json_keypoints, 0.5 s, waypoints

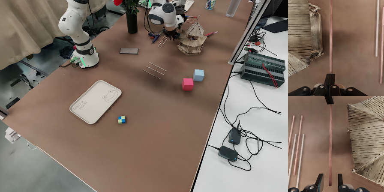R 499 -68 102, 0 47 -88, 100 1 1, 26. L 494 96 113, 20 -9 -97, -98 -1 -20, 3. Camera 857 -1141 858, -30 50 -81, 87 49 -2
{"right": {"points": [499.1, -124.9, 207.6, 476.1, -68.4, 101.7, 522.4, -67.7, 102.2]}, "left": {"points": [470.0, 107.5, 229.6, 482.9, 96.1, 110.3, 505.5, 96.4, 114.9]}}

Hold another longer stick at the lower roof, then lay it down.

{"right": {"points": [500.2, -125.1, 208.5, 490.2, -69.9, 101.9, 510.2, -69.7, 102.0]}, "left": {"points": [468.9, 108.1, 229.6, 483.9, 96.5, 110.7, 503.5, 96.8, 114.8]}}
